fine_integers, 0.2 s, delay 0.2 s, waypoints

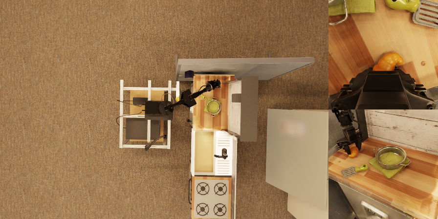R 322 166 15, 0 1 -100, -92 39 0, 33. Camera 20 47 2026, -2 -3 -100, 100 2 -2
32198,16580,1517,-17251,26187,43,3321

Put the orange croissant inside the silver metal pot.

32198,16580,3017,-17180,26224,40,2584
